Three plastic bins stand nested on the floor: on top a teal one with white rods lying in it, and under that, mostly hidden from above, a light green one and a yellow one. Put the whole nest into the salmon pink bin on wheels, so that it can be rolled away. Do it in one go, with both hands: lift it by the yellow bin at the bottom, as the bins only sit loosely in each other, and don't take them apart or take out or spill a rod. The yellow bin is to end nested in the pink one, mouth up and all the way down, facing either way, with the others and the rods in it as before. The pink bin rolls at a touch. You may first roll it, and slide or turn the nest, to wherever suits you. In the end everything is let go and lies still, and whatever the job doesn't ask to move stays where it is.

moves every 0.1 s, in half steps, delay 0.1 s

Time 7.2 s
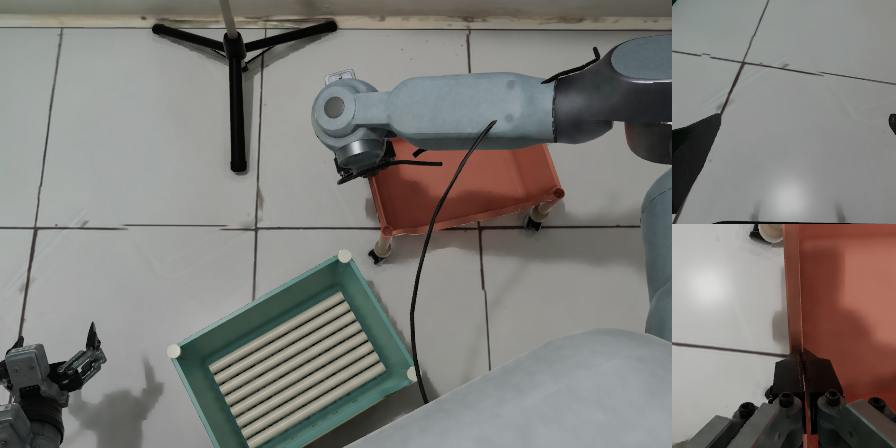C575 R512764345515598512595483524003e583654324 L395745279482560578597501522101e457684144

R490496492502494501498
R491498491502494501498e491486509
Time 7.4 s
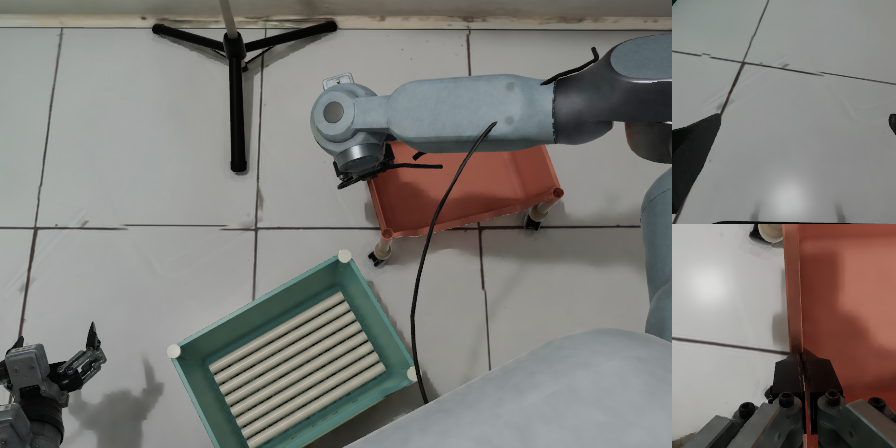C575 R511764344514598512595483526003e583653324 L395745279482560578597501522101e457684144

R491500491502494501498e490484510
R494498494
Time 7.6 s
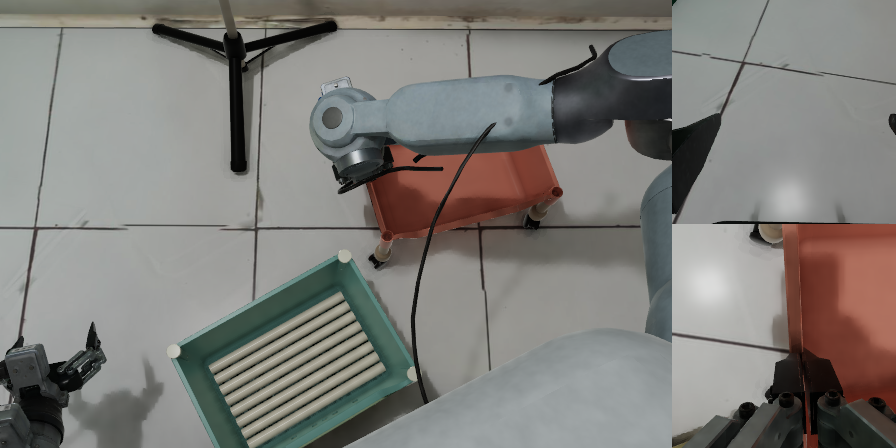C575 R511764343514598513594483528003e582652324 L395745279482560578597501522101e457684144

R496498498500498500528
R497498501500500500528
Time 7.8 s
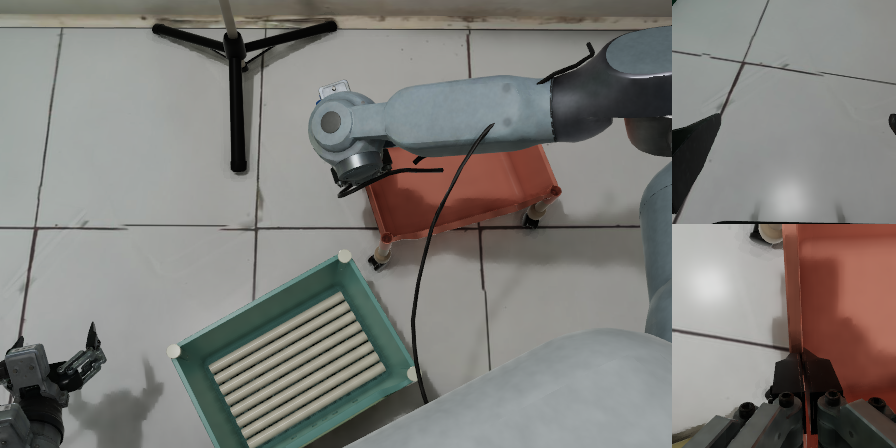C575 R510764342514598513594483529007e582652325 L395745279482560578597501522101e457684144

R499498502500500500522
R500498504500500500506e494488506
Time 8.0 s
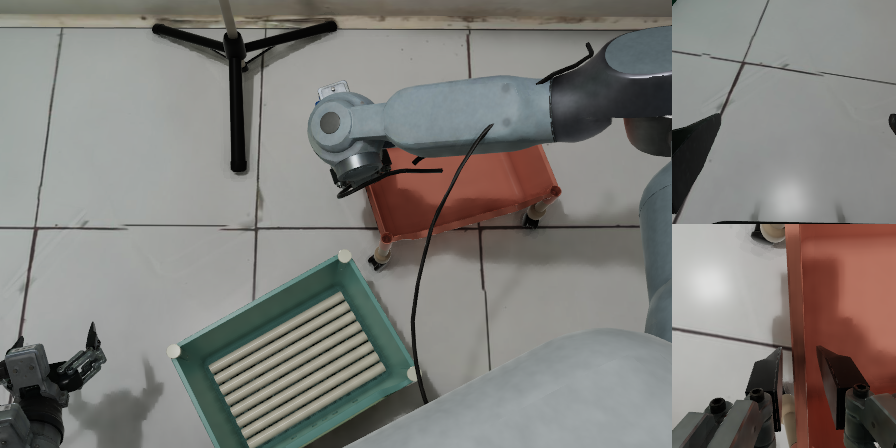C575 R510764342514598513594483529029e582651325 L395745279482560578597501522101e457684144

R500498504e494488506
R500496504
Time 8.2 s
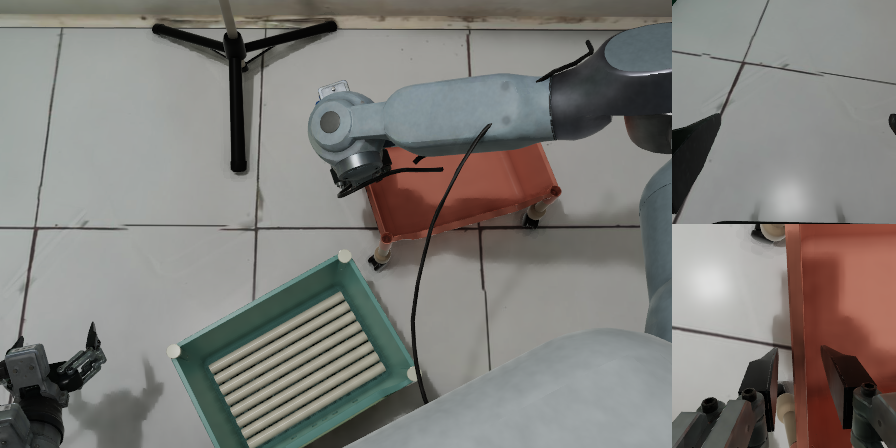C575 R510764343514598513594483529030e581651325 L395745279482560578597501522101e457684144

hold
hold
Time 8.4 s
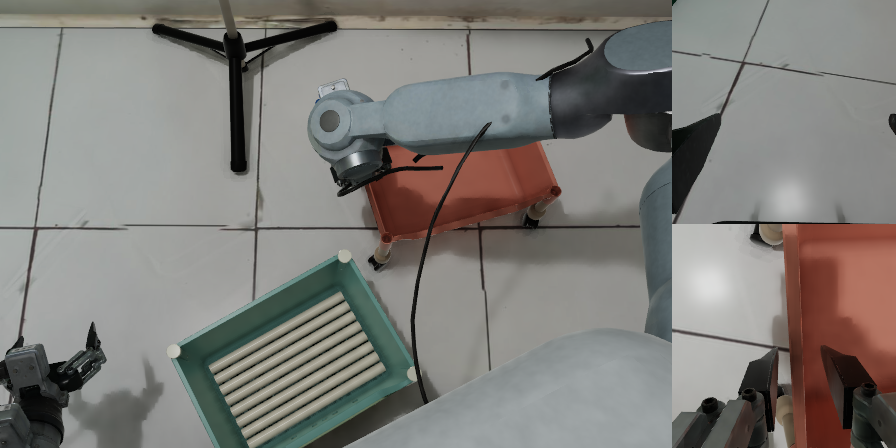C575 R510764343514598513594483529030e581650325 L395745279482560578597501522101e457684144

hold
R497486496 L507504495498500495500
R496474495 L513508489498500492500
R499458486498498508500 L527514476494500483489
